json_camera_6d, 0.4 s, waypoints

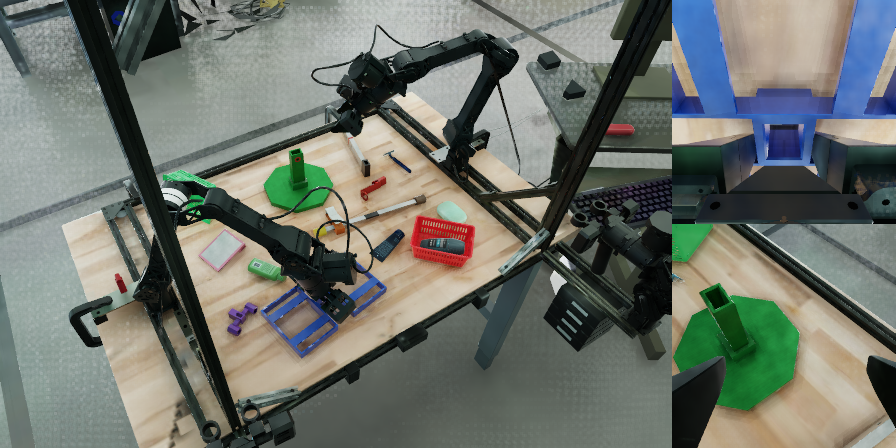R 5 -280 1376, -70 35 62, 21 -73 65, 80. L -20 178 1201, 25 46 85, -67 -55 50, 42. Camera 1036, 0 -67 -74
{"right": {"position": [0.005, -0.280, 1.376], "rotation": [-0.678, -0.589, -0.440, 0.211, -0.729, 0.652], "gripper": 0.080}, "left": {"position": [-0.020, 0.178, 1.201], "rotation": [-0.697, 0.696, -0.171, -0.671, -0.550, 0.498], "gripper": 0.042}}

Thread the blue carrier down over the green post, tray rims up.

{"right": {"position": [0.005, -0.280, 1.376], "rotation": [-0.677, -0.588, -0.442, 0.210, -0.730, 0.650], "gripper": 0.080}, "left": {"position": [-0.021, 0.149, 1.169], "rotation": [-0.696, 0.698, -0.169, -0.671, -0.548, 0.501], "gripper": 0.000}}
